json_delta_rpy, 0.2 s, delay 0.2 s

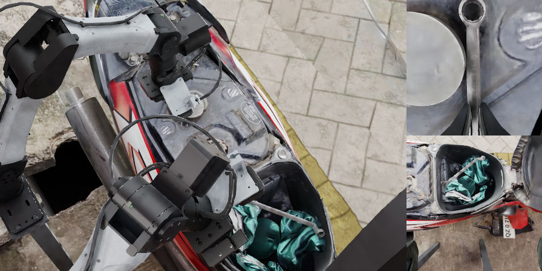R 275 -161 522, 49 -2 -87, -3 -100 1, 98. L 388 206 234, 0 -4 -100, -100 3 0, 9. Camera 81 -414 1444, 24 37 -90, 84 -54 0

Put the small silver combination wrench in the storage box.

{"left": {"position": {"x": -4.9, "y": -9.3, "z": 23.0}, "rotation": {"roll": 0.0, "pitch": 0.0, "yaw": 0.7}, "grip": 0.00}}
